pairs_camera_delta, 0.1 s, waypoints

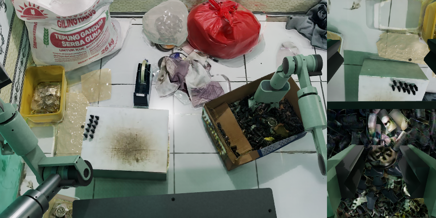R 372 -3 1428, -1 39 92, 100 0 2, 36. L -442 80 1125, 0 38 92, -8 -92 38, 75. Camera 1355, 0 -40 -92

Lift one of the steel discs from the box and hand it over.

R: position x=-1 y=+1 z=+0 rotation rx=+0.0 ry=+0.3 rz=-0.1 grip=-6
